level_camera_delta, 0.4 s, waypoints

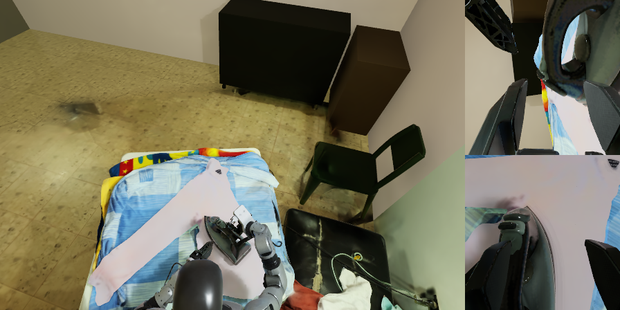R 32 936 413, -59 57 57, 71 2 70, 57. L -58 964 308, 60 27 76, -16 96 -21, 46. Camera 1107, 2 78 63, 100 -3 0

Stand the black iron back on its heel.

R484504497499499497501 L503494498503502498501
